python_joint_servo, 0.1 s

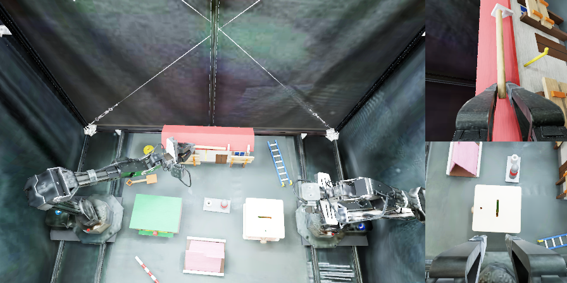R joints -2 -51 20 2 92 -1, -3 -301 341, 0 46 -89, 100 1 0, 20. L joints 32 -7 43 3 -21 63, 254 71 212, 49 -83 -29, -49 1 -87, 9. Camera -216 4 1238, 43 -1 -90, 2 -100 2
right.servo_j([-0.043, -0.882, 0.355, 0.027, 1.597, -0.025])
right.gripper.move(0.020)
left.servo_j([0.564, -0.130, 0.753, 0.050, -0.359, 1.096])
left.gripper.move(0.009)

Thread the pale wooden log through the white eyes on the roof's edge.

right.gripper.move(0.021)
left.servo_j([0.565, -0.122, 0.761, 0.035, -0.376, 1.109])
left.gripper.move(0.000)
